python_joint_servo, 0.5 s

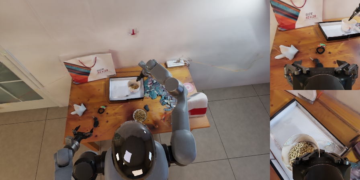R joints 20 80 -100 33 93 -36 -39, 708 -83 75, 19 38 -91, 70 -69 -15, 4. L joints 128 -71 -74 -135 -29 32 32, 299 336 162, 77 -24 -59, -28 -96 3, 102. Camera -86 -8 1303, 49 -3 -87, -11 -99 -3
right.servo_j([0.342, 1.400, -1.750, 0.583, 1.627, -0.628, -0.678])
right.gripper.move(0.004)
left.servo_j([2.240, -1.238, -1.289, -2.363, -0.505, 0.550, 0.555])
left.gripper.move(0.102)

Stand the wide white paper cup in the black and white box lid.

right.servo_j([0.321, 1.419, -1.786, 0.553, 1.668, -0.608, -0.677])
right.gripper.move(0.001)
